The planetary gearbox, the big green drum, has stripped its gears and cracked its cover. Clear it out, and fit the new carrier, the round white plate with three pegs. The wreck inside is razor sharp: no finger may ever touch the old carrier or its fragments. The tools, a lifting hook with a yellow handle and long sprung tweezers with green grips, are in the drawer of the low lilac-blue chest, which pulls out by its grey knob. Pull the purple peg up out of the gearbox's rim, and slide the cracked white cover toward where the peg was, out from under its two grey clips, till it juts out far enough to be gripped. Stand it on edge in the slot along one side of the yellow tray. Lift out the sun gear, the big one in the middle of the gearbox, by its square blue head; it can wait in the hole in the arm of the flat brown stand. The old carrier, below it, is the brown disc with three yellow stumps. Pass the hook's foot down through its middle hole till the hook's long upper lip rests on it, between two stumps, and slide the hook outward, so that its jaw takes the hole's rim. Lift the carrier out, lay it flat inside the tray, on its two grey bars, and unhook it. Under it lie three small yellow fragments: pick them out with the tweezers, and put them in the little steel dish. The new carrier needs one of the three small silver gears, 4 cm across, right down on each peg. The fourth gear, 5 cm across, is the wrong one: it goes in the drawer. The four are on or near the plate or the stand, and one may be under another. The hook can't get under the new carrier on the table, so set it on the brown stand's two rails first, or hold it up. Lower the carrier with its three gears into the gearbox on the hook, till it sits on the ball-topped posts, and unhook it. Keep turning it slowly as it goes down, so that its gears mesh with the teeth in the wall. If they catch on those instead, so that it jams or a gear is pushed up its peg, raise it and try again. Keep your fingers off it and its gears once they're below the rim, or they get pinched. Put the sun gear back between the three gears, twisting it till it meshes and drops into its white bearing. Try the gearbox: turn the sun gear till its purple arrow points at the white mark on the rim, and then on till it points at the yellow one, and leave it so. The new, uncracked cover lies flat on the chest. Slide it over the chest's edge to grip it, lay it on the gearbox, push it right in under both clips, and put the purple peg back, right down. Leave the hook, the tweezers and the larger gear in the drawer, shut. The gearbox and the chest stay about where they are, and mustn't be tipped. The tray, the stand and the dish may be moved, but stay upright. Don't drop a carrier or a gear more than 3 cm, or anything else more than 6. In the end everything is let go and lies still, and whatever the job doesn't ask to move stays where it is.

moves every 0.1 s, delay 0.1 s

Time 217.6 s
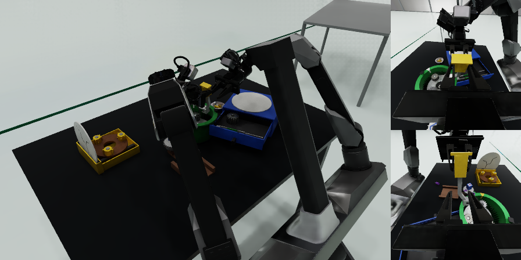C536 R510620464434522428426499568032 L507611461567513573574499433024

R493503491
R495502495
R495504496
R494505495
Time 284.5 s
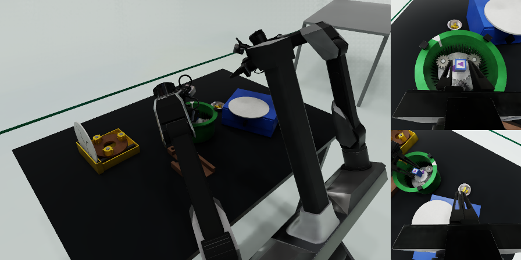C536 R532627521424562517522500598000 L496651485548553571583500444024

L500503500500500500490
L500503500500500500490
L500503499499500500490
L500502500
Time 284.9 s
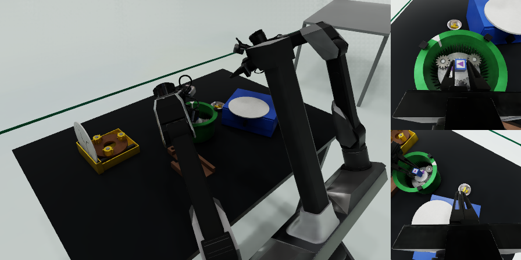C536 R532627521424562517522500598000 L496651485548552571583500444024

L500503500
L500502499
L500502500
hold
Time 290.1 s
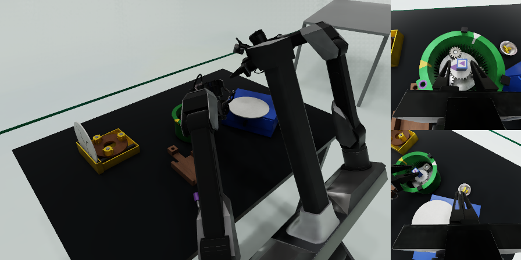C536 R532627521424562517522500598000 L494646482452553570583501556042

L503482492501510508500
L505488495502514510500
L507494495502515511500
L506496494501514512500
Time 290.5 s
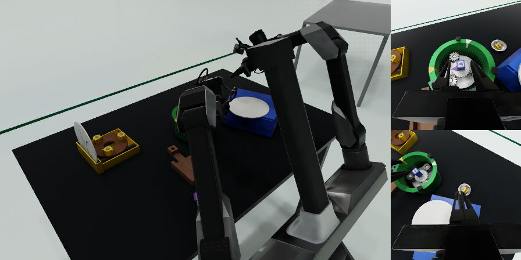C536 R532627521424562517522500598000 L497641480460545580591512539042

L508497494501514511500
L508498495501514511500
L508500495502514512496
L509501495502513513500
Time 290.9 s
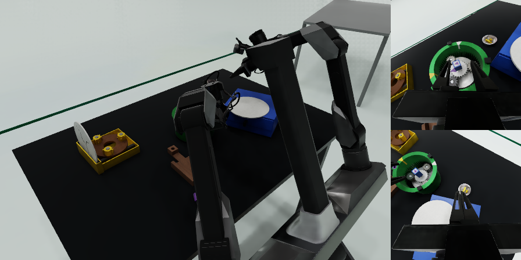C536 R532627521424562517522500598000 L502639479472537589594527519041

L510503495502513513500
L512503495502514512500
L511504494502513512500
L511504494503512513500
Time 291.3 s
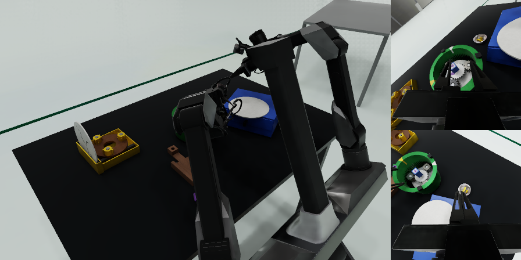C536 R532627521424562517522500598000 L508638478485529594590544501039

L511505495503512513500
L512506495503513513500
L512507495504512513495
L513509494504512513495
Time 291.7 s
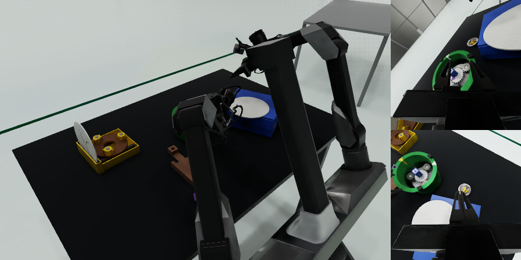C536 R532627521424562517522500598000 L513637476498520598579561489037

L514511494503512513500
L513511494504512514500
L513510495505512514500
L513511495505511513500
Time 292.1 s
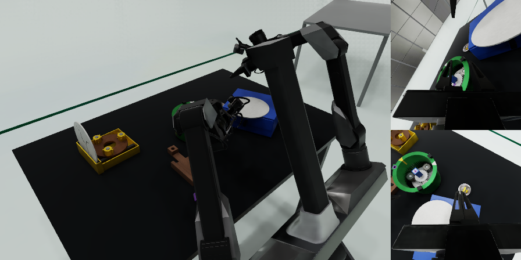C536 R532627521424562517522500598000 L520639474514513598562576482034

L513512495505511513500
L513512495505511513500
L512512496506510513500
L512512496506510513500
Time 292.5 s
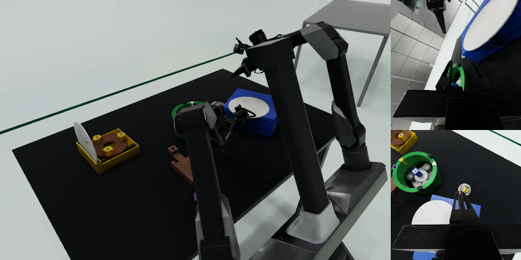C536 R532627521424562517522500598000 L526640473528506596543588482034

L513513497506510514500
L512513498507511513500
L511513499508511513500
L510513501508510513500
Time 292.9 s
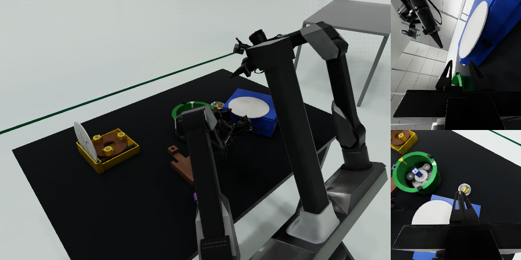C536 R532627521424562517522500598000 L532643471543502590522597487034

L511513502507509512500
L509512502507508511500
L505510502504506507500
L503510503501503504500
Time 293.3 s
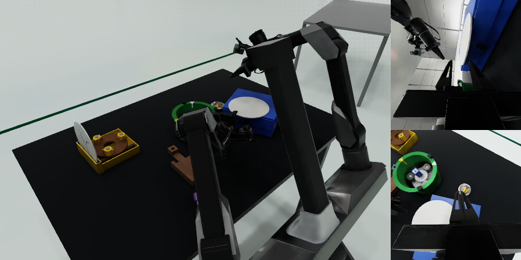C536 R532627521424562517522500598000 L537646472554500584506600496034

L503508505501502503500
L504508505501502503500
L504509504501501503500
L504509504501501502500
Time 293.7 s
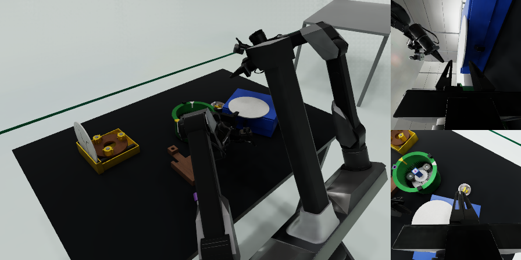C536 R532627521424562517522500598000 L538647473556500583502600499034

L503508503
L501506502
L500504501
L500503500
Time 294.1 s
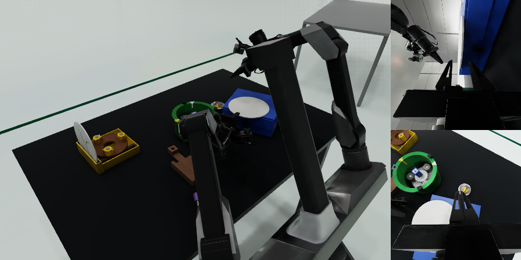C536 R532627521424562517522500598000 L538649474556499583502600500034

L500503500
L500503500
L499503500
L499502500
hold
